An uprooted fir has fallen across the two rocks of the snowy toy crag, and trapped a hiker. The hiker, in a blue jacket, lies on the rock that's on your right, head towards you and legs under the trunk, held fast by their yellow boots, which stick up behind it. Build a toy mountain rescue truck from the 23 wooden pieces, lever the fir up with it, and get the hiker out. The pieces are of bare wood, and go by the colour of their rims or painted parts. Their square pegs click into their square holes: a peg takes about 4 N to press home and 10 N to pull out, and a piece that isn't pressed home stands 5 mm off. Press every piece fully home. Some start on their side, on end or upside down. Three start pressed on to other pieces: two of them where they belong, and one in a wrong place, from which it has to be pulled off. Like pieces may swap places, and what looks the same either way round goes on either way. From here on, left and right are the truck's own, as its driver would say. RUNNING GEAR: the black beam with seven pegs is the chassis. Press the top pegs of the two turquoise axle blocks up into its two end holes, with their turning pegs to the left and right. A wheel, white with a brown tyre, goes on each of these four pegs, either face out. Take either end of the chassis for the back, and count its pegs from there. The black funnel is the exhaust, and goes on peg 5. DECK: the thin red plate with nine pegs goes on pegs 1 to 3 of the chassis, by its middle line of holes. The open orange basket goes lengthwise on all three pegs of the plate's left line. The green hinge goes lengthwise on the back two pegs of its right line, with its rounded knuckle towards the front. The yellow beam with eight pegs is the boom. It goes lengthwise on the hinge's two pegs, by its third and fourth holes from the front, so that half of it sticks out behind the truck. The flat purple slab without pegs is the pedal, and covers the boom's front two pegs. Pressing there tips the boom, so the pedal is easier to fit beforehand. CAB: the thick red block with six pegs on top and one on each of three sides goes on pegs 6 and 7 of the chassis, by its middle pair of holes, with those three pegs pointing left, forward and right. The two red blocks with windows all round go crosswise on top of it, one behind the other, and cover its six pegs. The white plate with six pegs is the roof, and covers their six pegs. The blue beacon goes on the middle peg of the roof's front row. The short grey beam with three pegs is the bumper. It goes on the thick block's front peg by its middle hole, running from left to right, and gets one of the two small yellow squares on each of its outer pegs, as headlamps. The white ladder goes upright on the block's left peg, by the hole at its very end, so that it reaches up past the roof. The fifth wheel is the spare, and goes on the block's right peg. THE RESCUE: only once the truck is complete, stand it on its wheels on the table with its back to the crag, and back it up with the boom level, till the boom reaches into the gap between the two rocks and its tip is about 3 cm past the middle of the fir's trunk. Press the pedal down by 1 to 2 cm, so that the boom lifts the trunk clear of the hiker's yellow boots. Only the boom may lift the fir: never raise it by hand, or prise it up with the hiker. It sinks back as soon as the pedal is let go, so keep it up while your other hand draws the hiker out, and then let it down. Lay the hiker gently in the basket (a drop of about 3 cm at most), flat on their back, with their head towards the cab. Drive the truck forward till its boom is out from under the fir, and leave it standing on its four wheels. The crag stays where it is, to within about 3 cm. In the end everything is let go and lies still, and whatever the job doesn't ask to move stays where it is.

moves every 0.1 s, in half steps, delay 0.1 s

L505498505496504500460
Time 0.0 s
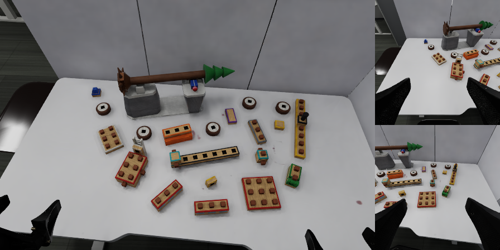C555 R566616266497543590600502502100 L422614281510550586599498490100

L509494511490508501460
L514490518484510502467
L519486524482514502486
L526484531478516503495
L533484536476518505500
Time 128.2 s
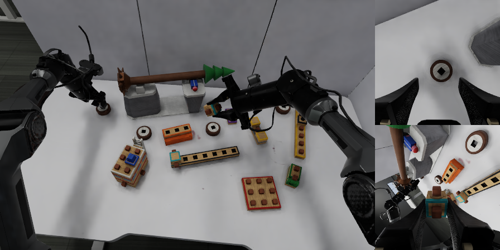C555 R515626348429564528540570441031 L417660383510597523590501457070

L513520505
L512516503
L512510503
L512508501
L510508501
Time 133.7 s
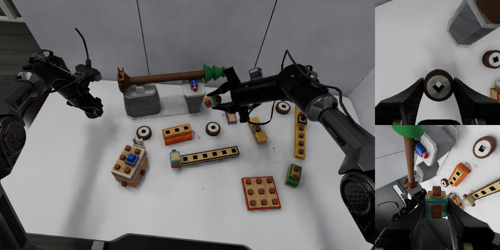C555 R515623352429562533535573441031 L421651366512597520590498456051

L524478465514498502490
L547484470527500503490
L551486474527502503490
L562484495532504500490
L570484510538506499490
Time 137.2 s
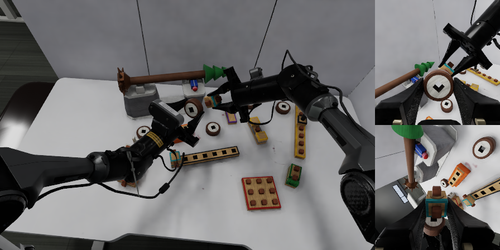C555 R515623353429562533535572441031 L503620344565509576575513435051

L529490507505504493490
L527488509505504491490
L525488509505504491490
L525488509503504492490
L523490507503504494490
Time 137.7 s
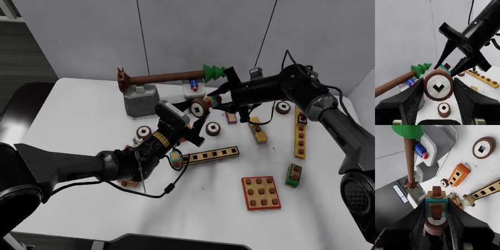C555 R515623353429562533535572441031 L507620345566506575574512434051

L519490504504504496490
L514490502504504496490
L512490501
L510490501
L510490503
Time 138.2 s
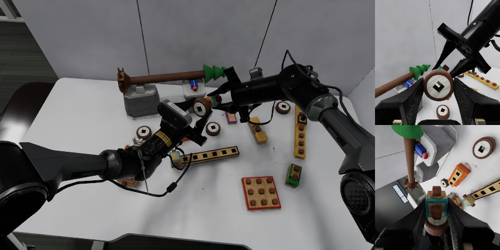C555 R515623353429562533535572441031 L508620345566504575574511434051

L508492501
L504496502
hold
hold
hold
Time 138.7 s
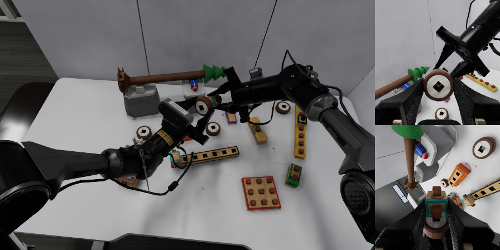C555 R515623353429562533535572441031 L510619346567503574573511433051

hold
L500500504
L499502510502500498490
L499502510
L501504508
L499502506
L497500506
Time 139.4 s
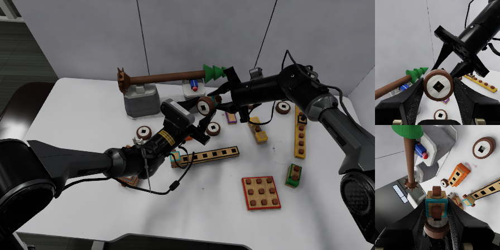C555 R515623353429562533535572441031 L511619346568502573573511432051

L497500506
L497502506
L497502506
L497502506
L497502506
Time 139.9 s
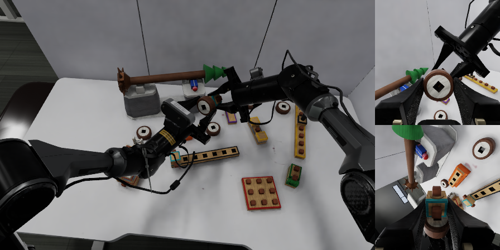C555 R515623353429562534535573441031 L511619346568501573573511432051

L499502506
L500502504
hold
L502502502
hold
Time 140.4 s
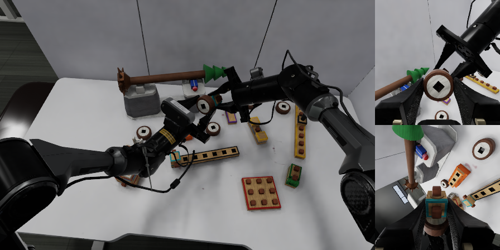C555 R516623353429562534535573441031 L511620347568501574573511433051

L502502502
L502502504
L502502504
hold
hold
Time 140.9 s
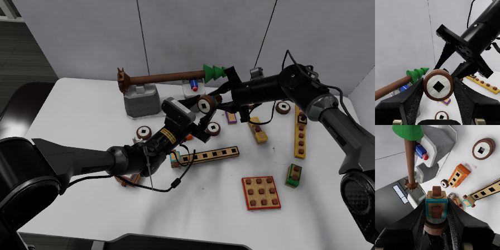C555 R516623353429562534535573441031 L511620348568501574573511433051

hold
L505502505
L509504509
R482496480496492502490 L509510511498500502490
R463494460492484503490 L507518511496500502490
R456494449490480503490 L505522509495500505490
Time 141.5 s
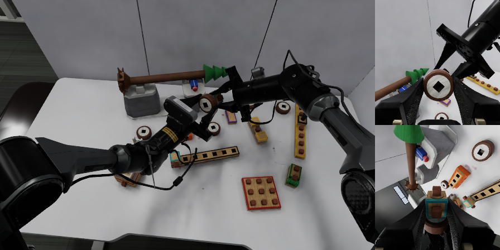C555 R516623353430562535535573441031 L513620349568501573573511432051

R449492440489476505490 L503524508493500505490
R451490443489478505490 L501522506495500505490
R453490445489480505490 L499520506495498505490
R453490445489480505490 L499520506495498505490
R451490445489480505490 L499520506495498505490
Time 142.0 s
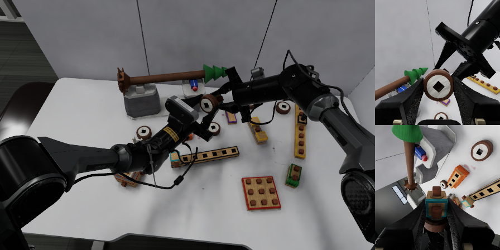C555 R516623353430563534536572441031 L513621349568502573572511432051

R463492458493484505490 L498514502496500502490
R470494469495488505490 L498510500
R477494479496490502490 L498506500498500502490
R482496482496492502490 L498504498
R486496488498494502490 L498504498500498500490
R489496491498496502490 L498502496
R491496495500498502490 L497500494
R496498500 L496498496
R498498504500500502490 L494496497502500500490
R501498506502502502490 L494496497
R501498506 L495496495
R500498504 L497496494
R500498504 L497496494
R501498506 L495496495
R501498506 L497496494
R501500506 L497496494
R503500506 L498498496
R504500504
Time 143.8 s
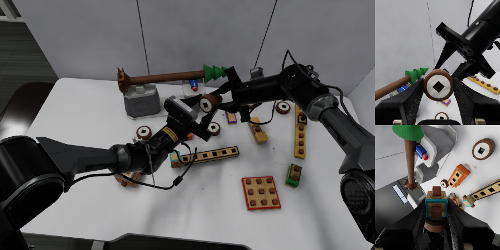C555 R515623353429562534535573441031 L512620349568501573573511432051

R504502504
R504502504
R504502504
R504502504
R504502504
R504500504 L500500500500500500515
R504500502 L500500500500500500515
L500500500500500500511
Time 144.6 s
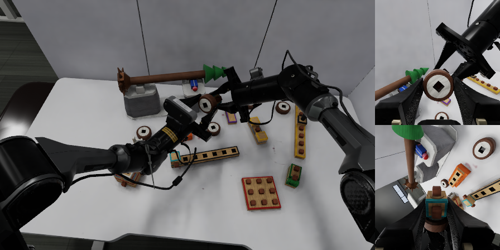C555 R515623353429562534535573441031 L512620349568502573573511432058

hold
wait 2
R514500516 L486500484
R526498529 L470500469
R517498524505498495490 L453486461492500499500
R505498511511494493490 L445470460484500500500
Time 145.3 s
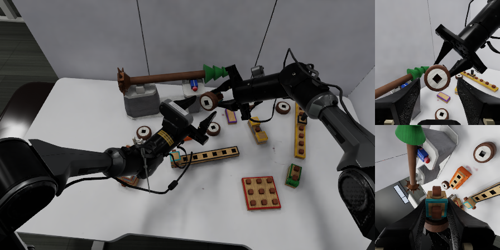C555 R518623357429561536534573441031 L508620345568502573573511432064

R494498501515494490490 L448466466480498500500
R482500484520492485490 L446468468474498501500
R472500469524492483490 L442470467468496504500
R467496460528492481490 L437470463464496504500
R464496450534492478490 L431482462458492505500
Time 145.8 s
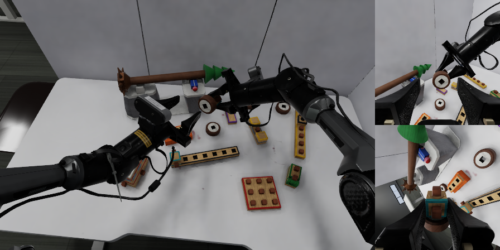C555 R515625353432563538542576450031 L498610337567511573573502432064

R463502442539492475490 L427498460453490508500
R475500459530494480490 L449510474464492506500
R477504460530492478490 L453524481463490508507
R477510456531490476490 L454532485461486511507
R478518450537488471490 L450540490455482511500
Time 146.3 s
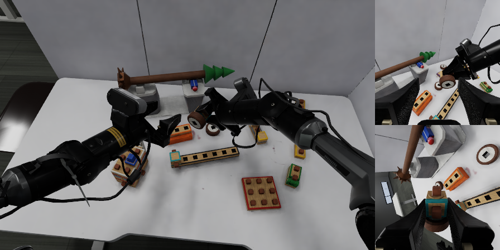C555 R507627342439563548556577470031 L484609331561534571578488439070

R473522445539486469490 L451538498455480511500
R478522446538486467490 L456542505455476509500
R480522450538486467490 L461544509455474509500
R482520454538484467490 L463546514457474511500
R485520457538484467490 L464554520457474515500
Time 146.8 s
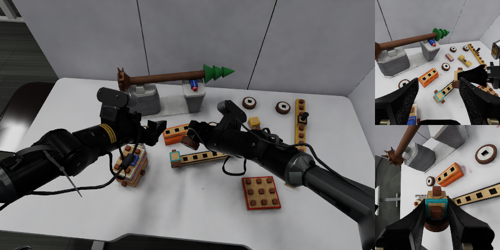C555 R502634330447564556573568491031 L476615331548556567587479455071

R489518461538484467490 L467560526457472515500
R492518463538484467490 L469560530457470515500
R494518466538484465490 L470562536457468515500
R496518468536486466490 L473564542460468517500
R501518474534488468490 L475570547462468517500
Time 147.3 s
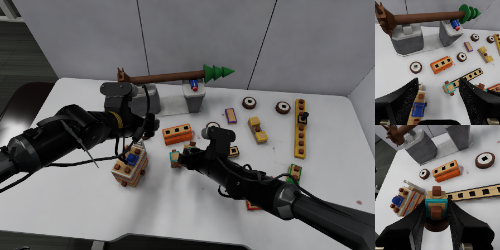C555 R500642320455561565587545517031 L469627337528579555596479481071

R501518478534488468490 L478574551464468516500
R501512488523490477490 L482556536473478513500
R501514490521490477490 L484558534475478513500
R501518490521490475490 L484562538475478513500
R501520492523490475490 L484564538477478513500
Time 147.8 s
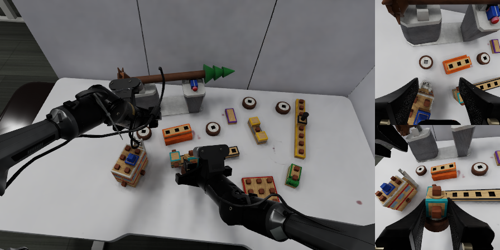C555 R501645316460557572592528528031 L466638345513589543599486499071

R499520490523490475490 L480572537475476513500
R497520492523490475490 L478576537475476513500
R497520492521490475490 L478576535477476513500
R497518494521490475490 L481574526481480512500
R497514494520490480490 L484568520487486510500
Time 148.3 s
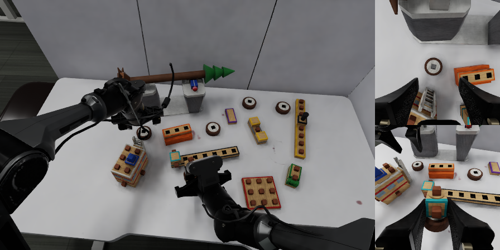C555 R501650314466553578593506537031 L463653354499595530599496517071

R497510494518492482490 L488558516491490505500
R496508496514492484490 L489548513493492505500
R496506496512494486490 L494538515494494503500
R498506498509494491490 L495530513
R497508494512494486490 L497520508
